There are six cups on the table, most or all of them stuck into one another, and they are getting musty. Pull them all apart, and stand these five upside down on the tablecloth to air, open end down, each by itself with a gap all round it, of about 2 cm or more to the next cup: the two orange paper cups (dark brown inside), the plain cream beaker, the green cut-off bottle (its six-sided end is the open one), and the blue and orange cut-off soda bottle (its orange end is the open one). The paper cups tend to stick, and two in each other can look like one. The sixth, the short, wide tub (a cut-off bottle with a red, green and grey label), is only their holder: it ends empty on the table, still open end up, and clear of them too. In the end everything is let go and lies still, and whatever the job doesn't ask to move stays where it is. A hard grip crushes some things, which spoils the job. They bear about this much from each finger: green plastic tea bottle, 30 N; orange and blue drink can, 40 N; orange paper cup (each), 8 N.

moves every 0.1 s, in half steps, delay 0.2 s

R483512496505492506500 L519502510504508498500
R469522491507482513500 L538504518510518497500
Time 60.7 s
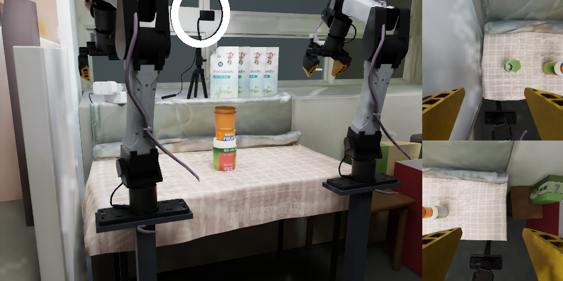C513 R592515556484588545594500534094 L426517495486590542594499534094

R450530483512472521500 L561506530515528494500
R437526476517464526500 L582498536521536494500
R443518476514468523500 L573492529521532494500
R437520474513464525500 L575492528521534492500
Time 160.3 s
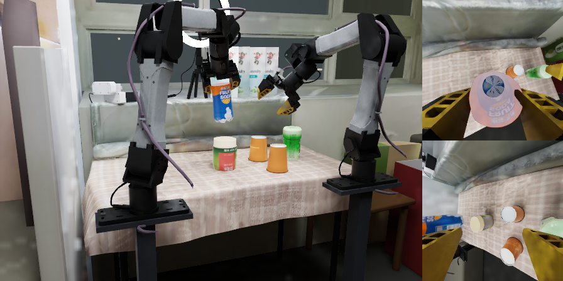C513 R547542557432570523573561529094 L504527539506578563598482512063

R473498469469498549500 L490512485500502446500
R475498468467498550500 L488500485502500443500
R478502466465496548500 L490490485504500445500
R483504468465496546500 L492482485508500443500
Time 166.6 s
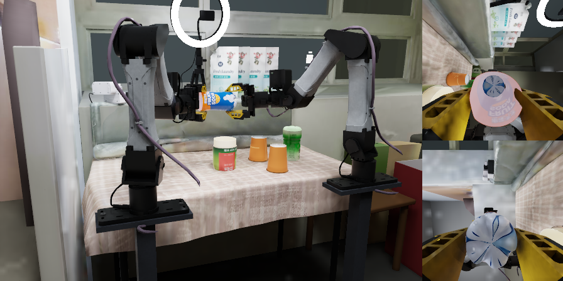C513 R510536546400505509505600500063 L492537540558502582500400503062

R496496496 L500498500500500500516
R496496496
R498498496
hold
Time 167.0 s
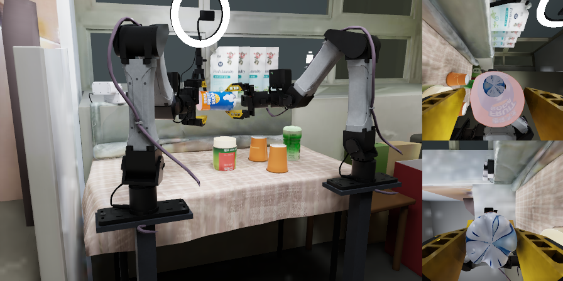C513 R509536546400505508505600500063 L492537540558502582500400503092

R510504497498500498500 L479488490504500502500
R520508496 L460478480506500501500
R542512496499502494500 L469494475501504512500
R564516493503502488500 L494516477492508523500
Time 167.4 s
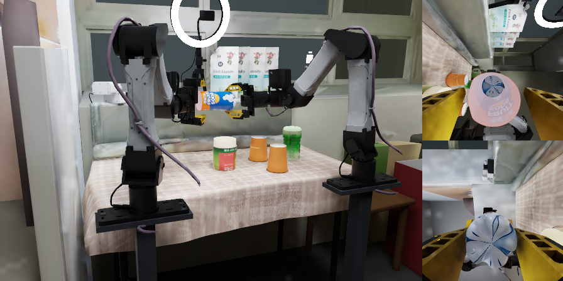C513 R509536546400505508505600499063 L488534539556500583500400500092

R585524487508500477500 L526532483489512533500
R595522482515498472500 L539526492494512539500
R576512478520496480500 L538506500504512534500
R574510476526492479500 L545488507508512535500
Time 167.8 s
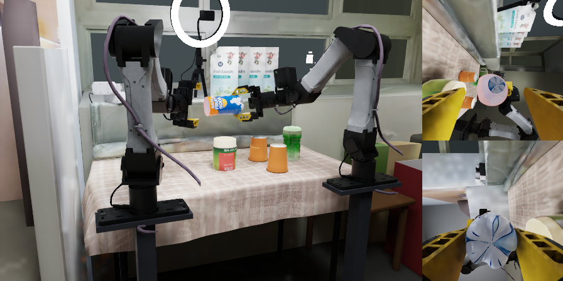C513 R518540546402517510517599495063 L487540535558515580510401511093

R580522476525492471500 L545488511506510538500
R571516483524494477500 L539486512508508533500
R563492489534492478500 L532486515506508538500
R563488491531492473500 L530492515503508544500
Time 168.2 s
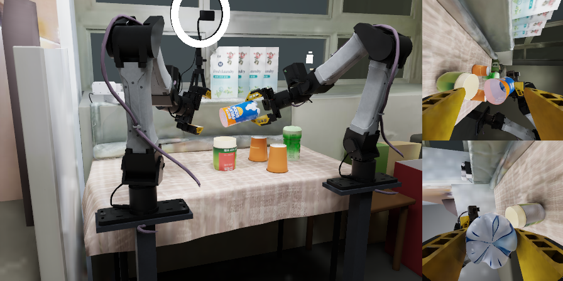C513 R530545542406534509534594499063 L493546533560531574528405517093

R562476498537492468500 L530488517503510550500
R555462508545492465500 L528484519503512552500
R555462510544494461500 L524488522503512552500
R560470512542496457500 L525496524501512552500
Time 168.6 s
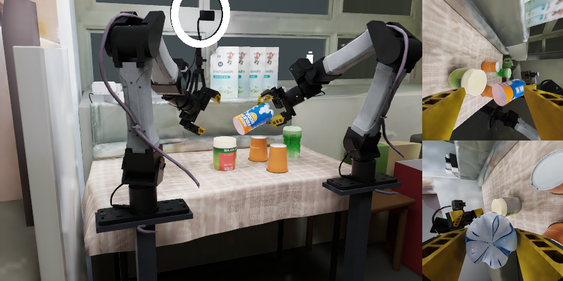C513 R540545538414550507551586506063 L497548532557549567549415521093

R562476514540498458500 L524506522498512555500
R562480514538498458500 L524508520498512555500
R564484511536500456500 L524506522498512555500
R566484511533500452500 L522506522498512555500
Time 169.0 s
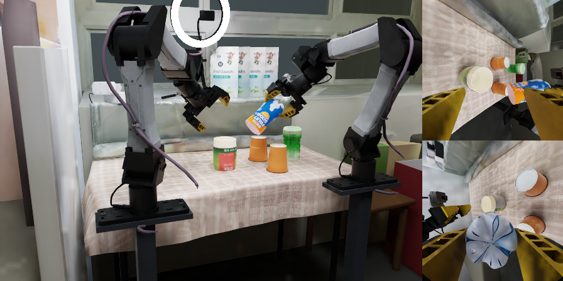C513 R548541537427568511568570519063 L501548531547566559570432520093

R567488509531500453500 L520506522498510555500
R567492507531500453500 L518508522496510555500
R572514500528500457500 L514506521497510551500
R578530498526500459500 L512504523499508546500
